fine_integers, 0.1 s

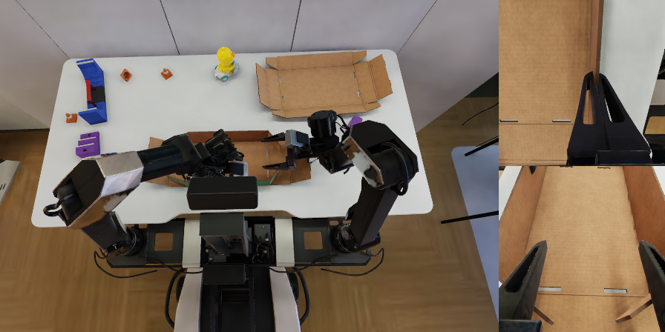R 237 -90 66, 0 95 -30, 100 1 2, 78. L 155 53 59, 2 -18 -98, -100 -1 -2, 3. Camera -48 -36 820, 31 0 -95, -1 -100 0
23733,-8990,6589,-14143,-14452,-10608,7793,15541,5269,5901,21451,-21268,2114,256

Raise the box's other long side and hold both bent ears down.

23167,-6697,5630,-14209,-14444,-10350,7118,15575,5256,5900,21476,-21255,2133,0
